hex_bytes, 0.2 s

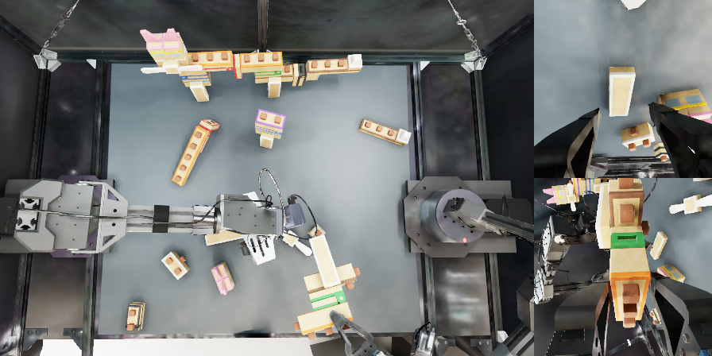R 138 619 -187, -55 40 74, 19 92 -35, 31. L -53 781 -41, -29 95 -12, 31 -2 -95, 48. Camera 850, 2 99 11, 100 -2 0

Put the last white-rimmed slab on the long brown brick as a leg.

8238047F680A7FB7C3FFF7F48018218217F083717E
